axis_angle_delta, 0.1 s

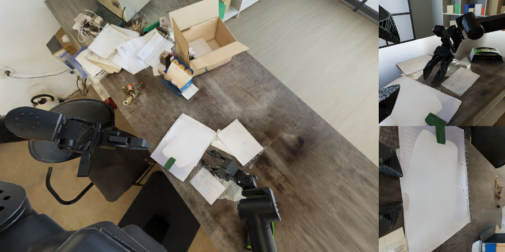R 374 -30 17, 11 79 -60, 99 -14 0, 41. L 258 176 230, 39 -79 -47, -21 43 -88, 68. Camera 251 -11 813, 26 17 -95, 53 -85 0

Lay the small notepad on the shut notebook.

right position: -0.1 -0.7 0.0; rotation: 0.32 0.89 -0.33 0.2; gripper: 4.0
left position: 0.0 0.0 0.0; rotation: -0.18 -0.98 0.11 0.1; gripper: 6.7
